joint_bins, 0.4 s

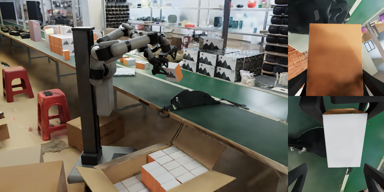R joints -88 64 -51 -103 12 -22 -77, 448 -110 746, 29 34 -89, 51 73 45, 83. L joints -118 42 -93 -120 -74 -18 -38, 439 -41 674, 85 -25 -47, 47 76 44, 62. Camera 455 -1688 1092, -10 93 -34, 99 11 0

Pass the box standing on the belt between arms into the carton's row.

128 127 129 130 128 126 128 239 128 125 129 130 128 126 130 61
